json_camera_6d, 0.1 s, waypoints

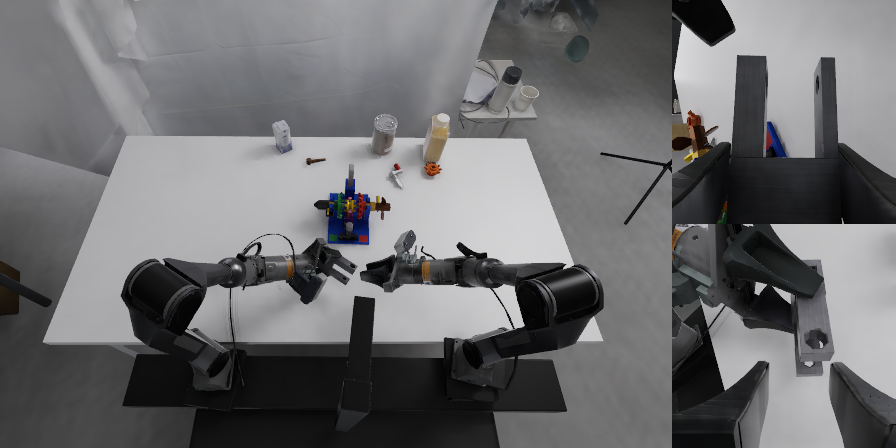R 79 113 876, -89 6 45, 41 -34 85, 36. L -13 101 919, 76 1 65, -42 77 48, 54. Camera 927, 2 -52 -85
{"right": {"position": [0.079, 0.113, 0.876], "rotation": [-0.207, -0.939, -0.274, 0.407, -0.337, 0.849], "gripper": 0.036}, "left": {"position": [-0.013, 0.101, 0.919], "rotation": [0.498, 0.642, -0.583, -0.423, 0.767, 0.483], "gripper": 0.054}}

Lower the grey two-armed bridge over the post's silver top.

{"right": {"position": [0.079, 0.113, 0.876], "rotation": [-0.206, -0.940, -0.273, 0.404, -0.336, 0.851], "gripper": 0.037}, "left": {"position": [-0.008, 0.108, 0.908], "rotation": [0.457, 0.665, -0.591, -0.417, 0.747, 0.518], "gripper": 0.012}}
